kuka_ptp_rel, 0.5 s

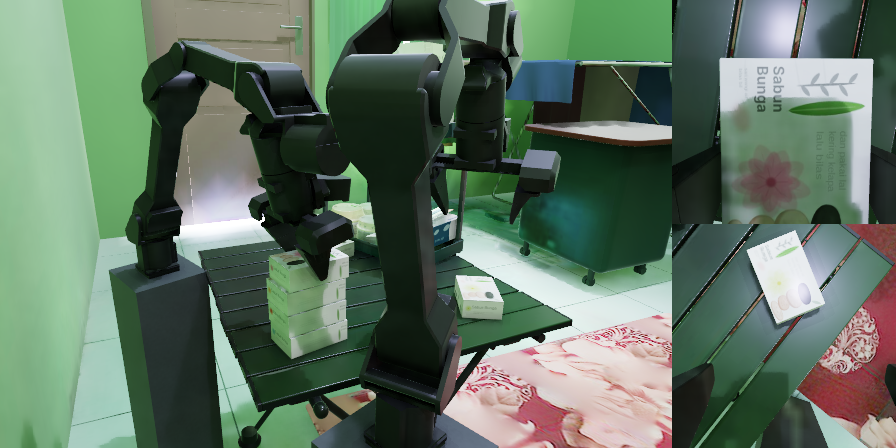R joints 17 69 69 -70 0 0, 240 -234 189, 33 11 -94, 31 -95 0, 86. L joints -88 116 103 -75 -14 -77, 56 -87 119, 24 -4 -97, -18 -98 0, 59. Camera -328 -551 373, 65 69 -31, 73 -69 0

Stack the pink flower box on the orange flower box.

R: GRIP(85.9)
L: PTP_REL {A1 -0.11, A2 0.67, A3 1.08, A4 -1.16, A5 -0.13, A6 -0.38}
L: GRIP(85.8)
